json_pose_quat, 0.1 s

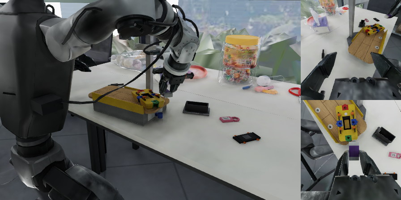R 231 -231 120, 24 45 -86, 88 -48 0, 23. L 238 115 130, 55 -69 -48, -78 -63 0, 83. Camera -289 -607 359, 71 59 -38, 64 -77 0
{"right": {"position": [0.231, -0.231, 0.120], "rotation": [0.136, -0.830, -0.491, -0.225], "gripper": 0.023}, "left": {"position": [0.238, 0.115, 0.130], "rotation": [0.222, 0.776, -0.371, 0.458], "gripper": 0.083}}

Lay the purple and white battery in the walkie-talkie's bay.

{"right": {"position": [0.241, -0.195, 0.132], "rotation": [0.134, -0.827, -0.499, -0.221], "gripper": 0.000}, "left": {"gripper": 0.084}}
